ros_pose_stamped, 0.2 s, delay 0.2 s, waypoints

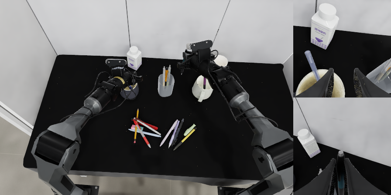R 495 -99 258, 81 35 -46, 37 -93 -6, 8. L 471 120 152, 74 -31 -60, -16 -94 29, 25. Camera -48 51 900, 48 0 -88, 2 -100 1
right_pose: {position: {x: 0.4953, y: -0.0990, z: 0.2580}, orientation: {x: -0.843, y: -0.146, z: -0.503, w: 0.123}}
right_gripper: {position: 0.0084}
left_pose: {position: {x: 0.4706, y: 0.1203, z: 0.1515}, orientation: {x: 0.893, y: -0.009, z: 0.417, w: 0.168}}
left_gripper: {position: 0.0254}

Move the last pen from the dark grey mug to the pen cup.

right_pose: {position: {x: 0.4936, y: -0.0799, z: 0.2533}, orientation: {x: -0.847, y: -0.146, z: -0.492, w: 0.140}}
right_gripper: {position: 0.0000}
left_pose: {position: {x: 0.4688, y: 0.1381, z: 0.1570}, orientation: {x: 0.905, y: 0.021, z: 0.396, w: 0.155}}
left_gripper: {position: 0.0305}
